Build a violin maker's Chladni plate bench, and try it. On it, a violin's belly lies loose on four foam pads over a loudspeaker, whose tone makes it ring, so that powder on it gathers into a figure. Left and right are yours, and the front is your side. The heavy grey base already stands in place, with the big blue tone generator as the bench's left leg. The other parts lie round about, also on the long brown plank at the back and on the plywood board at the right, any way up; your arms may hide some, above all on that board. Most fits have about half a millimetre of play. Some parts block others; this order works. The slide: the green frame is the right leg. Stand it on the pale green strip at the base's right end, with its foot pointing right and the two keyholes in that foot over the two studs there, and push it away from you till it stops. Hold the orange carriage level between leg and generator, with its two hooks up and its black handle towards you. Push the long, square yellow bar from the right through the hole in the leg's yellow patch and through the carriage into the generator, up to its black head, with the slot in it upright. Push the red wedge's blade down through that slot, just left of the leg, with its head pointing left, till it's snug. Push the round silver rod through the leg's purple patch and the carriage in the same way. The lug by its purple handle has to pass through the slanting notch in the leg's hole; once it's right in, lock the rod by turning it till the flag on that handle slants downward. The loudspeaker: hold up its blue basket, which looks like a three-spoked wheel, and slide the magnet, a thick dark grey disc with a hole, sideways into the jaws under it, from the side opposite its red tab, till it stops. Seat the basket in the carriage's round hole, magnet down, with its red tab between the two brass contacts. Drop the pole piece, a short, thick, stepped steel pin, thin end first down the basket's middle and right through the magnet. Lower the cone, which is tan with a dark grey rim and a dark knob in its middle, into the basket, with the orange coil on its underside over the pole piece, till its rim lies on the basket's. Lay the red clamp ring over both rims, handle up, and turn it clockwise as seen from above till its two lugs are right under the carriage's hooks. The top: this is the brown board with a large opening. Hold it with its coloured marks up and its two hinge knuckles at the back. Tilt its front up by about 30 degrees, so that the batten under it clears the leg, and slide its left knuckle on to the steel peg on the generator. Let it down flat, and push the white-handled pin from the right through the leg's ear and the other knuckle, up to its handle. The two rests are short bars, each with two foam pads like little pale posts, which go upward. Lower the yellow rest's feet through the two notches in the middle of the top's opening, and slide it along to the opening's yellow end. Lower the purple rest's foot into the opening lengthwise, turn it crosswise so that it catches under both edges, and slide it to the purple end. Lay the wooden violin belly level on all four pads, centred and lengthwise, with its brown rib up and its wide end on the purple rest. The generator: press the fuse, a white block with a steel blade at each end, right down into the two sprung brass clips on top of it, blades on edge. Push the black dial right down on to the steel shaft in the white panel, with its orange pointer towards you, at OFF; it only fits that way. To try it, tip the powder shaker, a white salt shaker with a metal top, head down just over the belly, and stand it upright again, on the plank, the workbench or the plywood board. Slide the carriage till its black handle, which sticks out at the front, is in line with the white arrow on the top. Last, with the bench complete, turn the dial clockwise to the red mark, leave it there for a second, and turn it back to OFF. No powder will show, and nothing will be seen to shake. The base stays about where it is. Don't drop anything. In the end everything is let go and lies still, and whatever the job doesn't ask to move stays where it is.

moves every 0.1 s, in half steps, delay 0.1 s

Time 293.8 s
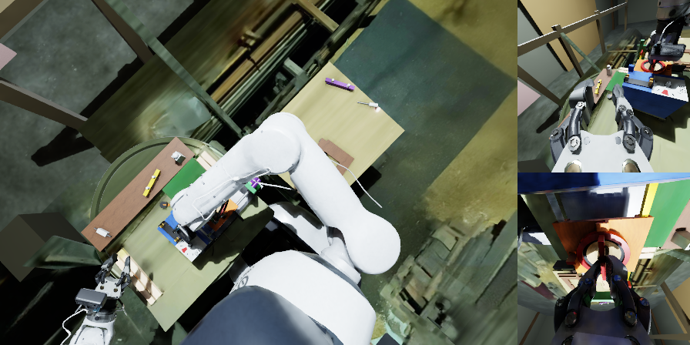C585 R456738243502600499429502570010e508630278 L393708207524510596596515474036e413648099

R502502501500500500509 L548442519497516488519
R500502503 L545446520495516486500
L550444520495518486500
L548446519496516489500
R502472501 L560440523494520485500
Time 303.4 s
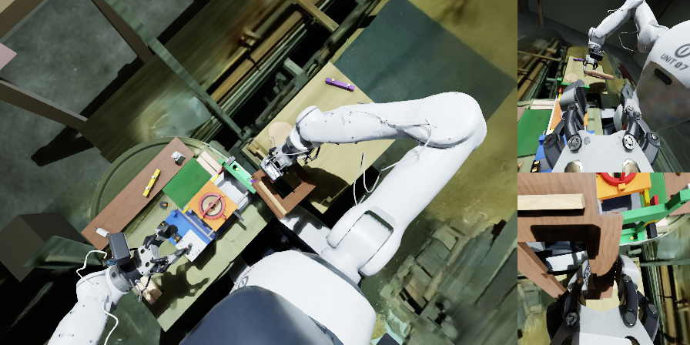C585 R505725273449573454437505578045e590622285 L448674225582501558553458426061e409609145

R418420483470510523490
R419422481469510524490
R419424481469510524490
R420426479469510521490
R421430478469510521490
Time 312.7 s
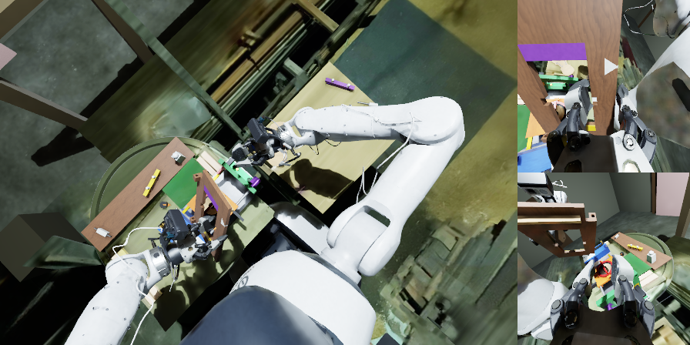C585 R482694278409507459466541584028e592634287 L475681230584534543555453431046e433590167

R537508521507504490500 L516514492489506512490
R552518524508504486500 L519520495486508515490e538486516
R563526530511504483500 L522524494484510518490e545486520
R539514522507504490500 L514512495492506511490
R537516523508504489500 L508514499490508513490
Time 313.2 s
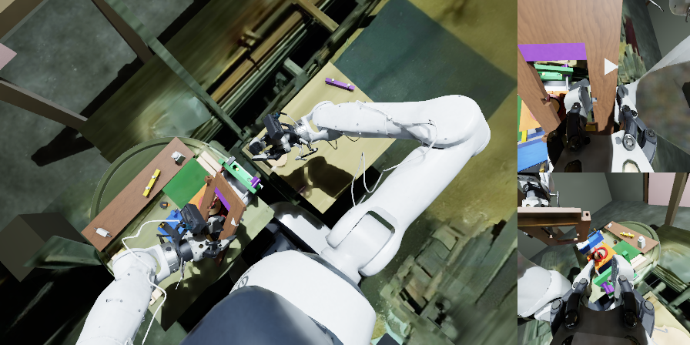C585 R493698284409519463472539588028e593623283 L480685229582546535556451433046e443586172

R552522527511504486500 L508520503486508515490
R562526534512506484500 L509524504484510518490
R537516523507504490500 L506514502490506513490e510498503
R539516522506504489500 L502512507492506511490
R552522527508504486500 L500516513486508515490
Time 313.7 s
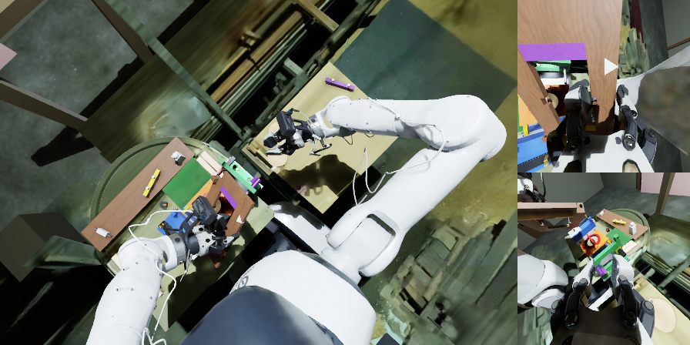C585 R504703289411530467479536591028e592616281 L481689229578558525558450436046e450585176

R562528534511506483500 L502518517485510516490e474512501
R537516523507504490500 L503510510493506510490
R539516522507504490500 L498512513493506510490
R551522529510504487500e487482498 L492518517486508512490e494516518
R562528534512504484500e485482496 L493522522485510516490e490522523
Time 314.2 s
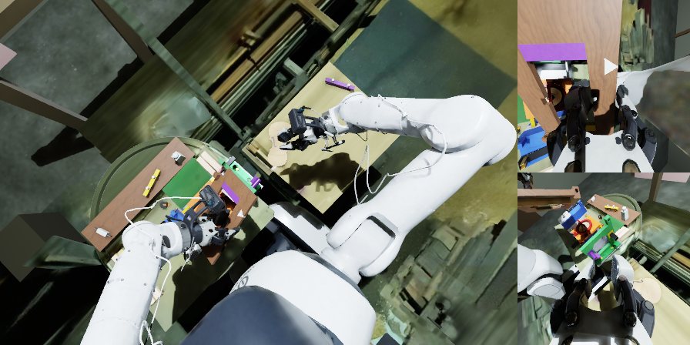C585 R517709295414544473486530594028e591612279 L480694233570570512560450438046e447588177

R540518520506504489500 L498512516493506510490
R540518520506504489500 L494514518490506510490
R552524527510504487500 L487520520485508513490e506524532
R564530531511506483500 L485524529485510516490e505530536
R540518520506504489500 L493514520492506511490
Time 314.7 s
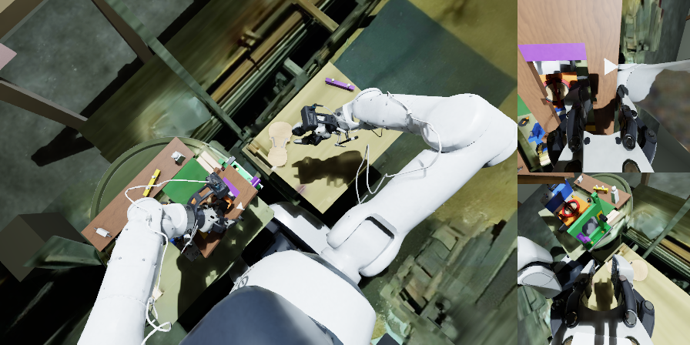C585 R530715301419555480493525597028e589610279 L478698239563578499562449440046e446593183

R540518520506502489500 L491514521492506511490
R552526527508504486500 L483520525486508515490e489536527
R564532531511506483500 L480524530484508518490e479548531
R541520519507504490500 L493512522491504508490
R541520519506502489500 L500504510
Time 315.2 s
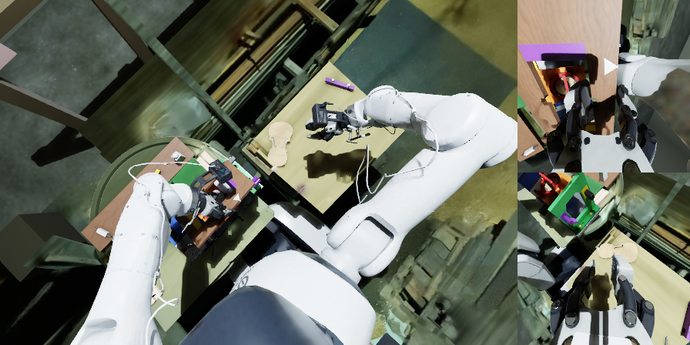C585 R541721307424564486498519598028e589610279 L475701244554583489565450442046e445600189

R552526527508504486500 Le470512493
R564532531511506483500 Le458516489
R539520517506502489500
R539520517506502489500
R552526524510504487500 Le470516493
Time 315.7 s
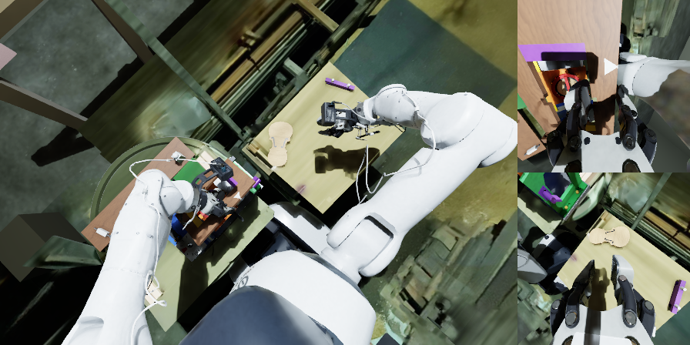C585 R552726312431572492502513599028e589611279 L475702245554584488564450442046e440603189

R564532528509506484500 Le461520488
R539520517506504489500 L504498501
R541520519506504489500
R553526526508504486500
R564532528509504484500 Le473518492
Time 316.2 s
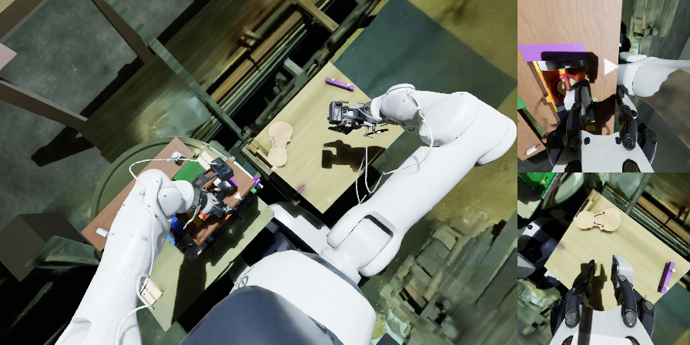C585 R564732318439579500507505600028e589613280 L475702245553584488564450442046e435606187

R539520517504502491500 Le469520491
R539522517506504489500 L504498501
R553526526508504486500
R562532527509504484500
R541520519506504489500 Le484512495
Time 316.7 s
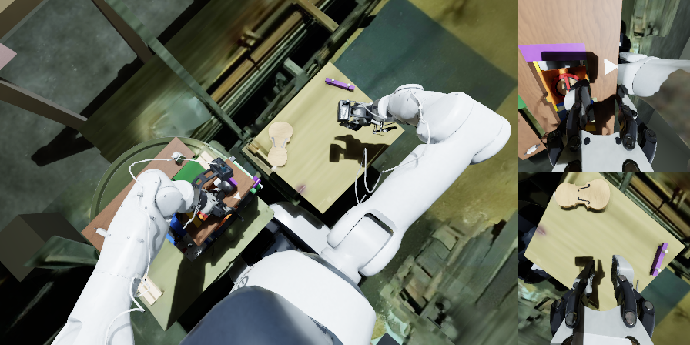C585 R579740325450586509510496599028e591617282 L475702245553584488565451442046e431608186

R539520517506504489500 Le482516494
R553526526510504487500 L503498500
R562532527509504484500
R539520517506504489500
R538518519506504489500
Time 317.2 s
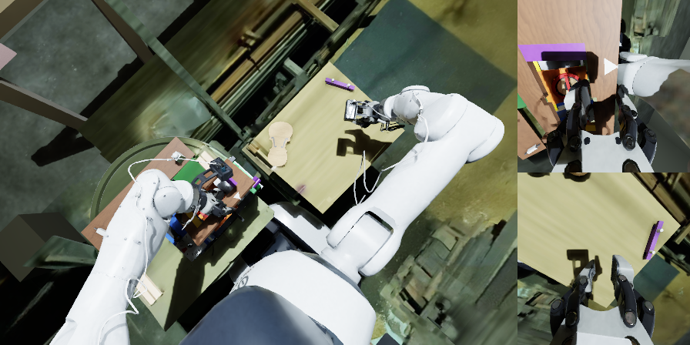C585 R589745329459590515513489599028e593622283 L475702245553584488565451442046e429610185

R553526526508504486500 Le488512496
R561532529509504484500 Le485514496
R537520518506502492500 L504498501
R538518519506502492500
R552524527510504487500
